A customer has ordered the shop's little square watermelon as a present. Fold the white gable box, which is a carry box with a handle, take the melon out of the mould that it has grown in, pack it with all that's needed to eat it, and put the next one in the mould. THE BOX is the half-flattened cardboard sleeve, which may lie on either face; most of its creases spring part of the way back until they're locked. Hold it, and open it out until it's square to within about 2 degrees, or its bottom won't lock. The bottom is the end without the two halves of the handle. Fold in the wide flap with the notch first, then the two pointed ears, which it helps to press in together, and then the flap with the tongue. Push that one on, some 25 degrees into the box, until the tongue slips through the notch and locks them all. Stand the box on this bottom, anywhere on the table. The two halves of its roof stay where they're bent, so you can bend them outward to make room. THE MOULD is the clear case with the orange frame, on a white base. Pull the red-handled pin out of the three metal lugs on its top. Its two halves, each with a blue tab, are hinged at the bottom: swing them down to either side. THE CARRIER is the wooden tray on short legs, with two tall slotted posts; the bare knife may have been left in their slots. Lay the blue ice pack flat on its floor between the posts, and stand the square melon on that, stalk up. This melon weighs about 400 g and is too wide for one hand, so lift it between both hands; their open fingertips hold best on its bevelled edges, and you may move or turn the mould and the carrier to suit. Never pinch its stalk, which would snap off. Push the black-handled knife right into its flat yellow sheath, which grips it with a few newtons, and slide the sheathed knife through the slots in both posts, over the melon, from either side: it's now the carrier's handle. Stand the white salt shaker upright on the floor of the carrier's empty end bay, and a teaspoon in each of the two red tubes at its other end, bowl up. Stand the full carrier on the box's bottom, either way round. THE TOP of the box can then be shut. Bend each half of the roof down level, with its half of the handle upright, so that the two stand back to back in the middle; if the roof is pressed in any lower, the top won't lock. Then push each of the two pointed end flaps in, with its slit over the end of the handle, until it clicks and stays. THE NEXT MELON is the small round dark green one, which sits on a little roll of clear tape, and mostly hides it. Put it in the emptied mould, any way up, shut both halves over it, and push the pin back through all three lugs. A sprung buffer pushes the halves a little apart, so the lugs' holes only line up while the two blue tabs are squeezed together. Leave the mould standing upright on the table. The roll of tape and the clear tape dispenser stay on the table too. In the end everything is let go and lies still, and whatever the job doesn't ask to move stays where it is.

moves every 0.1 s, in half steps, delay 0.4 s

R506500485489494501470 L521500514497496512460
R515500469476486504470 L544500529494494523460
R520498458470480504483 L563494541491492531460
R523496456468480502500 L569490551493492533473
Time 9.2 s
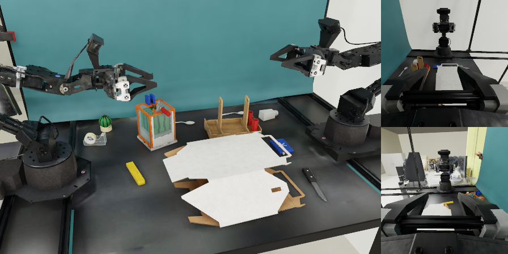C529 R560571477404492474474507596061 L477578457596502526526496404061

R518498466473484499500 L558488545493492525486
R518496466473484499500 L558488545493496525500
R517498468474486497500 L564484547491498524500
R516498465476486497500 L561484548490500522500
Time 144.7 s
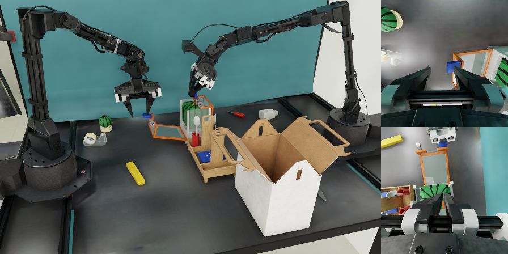C529 R498617519448584489485503599000 L454635509500600505596499528046

R522500517 L482536484495500505500
R517502515 L485530486495500505500
R515504514 L487526486495500505500
R513504514 L489524487495500505500
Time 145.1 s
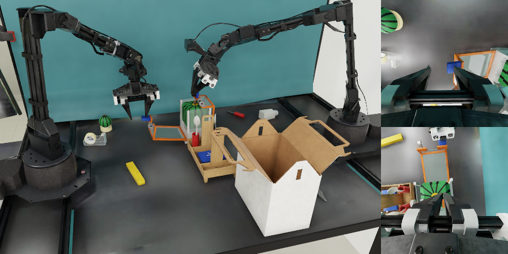C529 R500617519448584489485503599000 L453637509500600506596498528046

R513504514 L489524487493498504500
R511504513 L489522487493500504500
R511504511 L489520489495498505500
R509506511 L493516490
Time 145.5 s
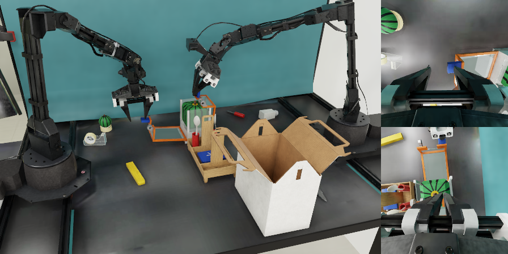C529 R501616520447584489485503599000 L452638509500600506596498528046

R507506510 L496512493
R504506507 L499506496
R501506502
hold
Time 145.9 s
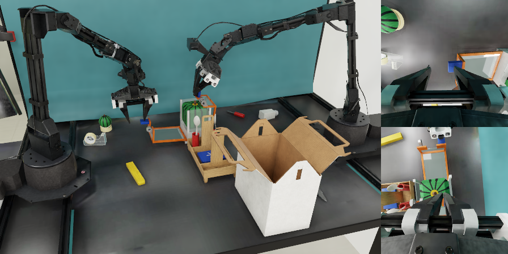C529 R502616520447584489485504599000 L451640508498600504596501528046

hold
R501504498
R501504496
hold
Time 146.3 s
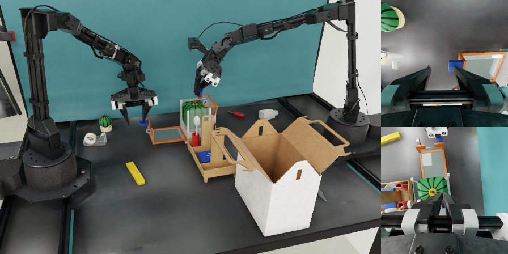C529 R502617521447584490486503599000 L451641507498600504596501529046

R515500504
R531498507
R544498514 L500474500500502500515
R546496515 L501446498500502500515
R545496517 L509432505511510497508
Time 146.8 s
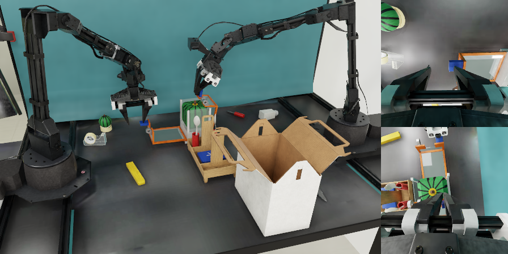C529 R503617521448585489486504599000 L451641507498600504596501529046

R545498519 L520430510523520492500
R543498518 L528452510530530490500
R544498521 L529472508534534491500
R555504526 L526490505533534493500
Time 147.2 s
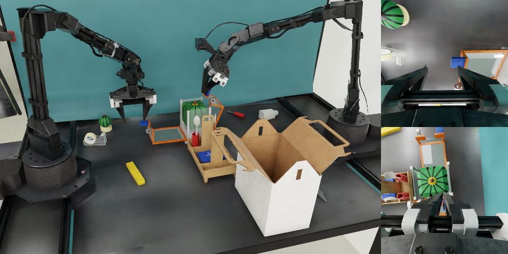C529 R511618523449585489485504599000 L450636506496600503596503528060

R564508532 L526492503533536493500
R567518534503504505500 L529494502533536493500
R567526534 L530492504533536493500
R562536530 L528494504531538492500
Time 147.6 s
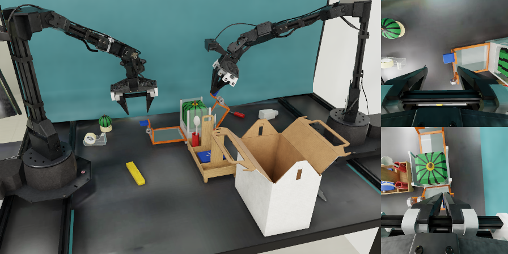C529 R519619526449585488485504599000 L454630508503598519599495513060

R559546527 L528494504531538492500
R534530514 L518494501521524493500
R527538508 L521494500521526493500
R529550508 L525494501525532492500
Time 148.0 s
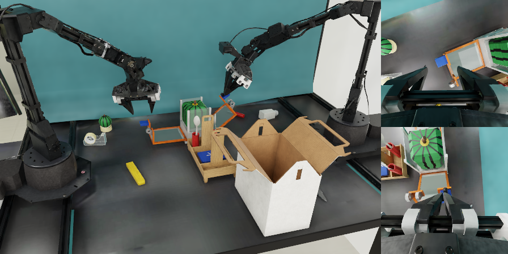C529 R531623531448585490485503599000 L458630509512593535599491491060

R523540508 L520494502518524495500
R519544507 L523494500521526493500
R518550503 L525494501525530492500
R514542502 L533494501528536489500
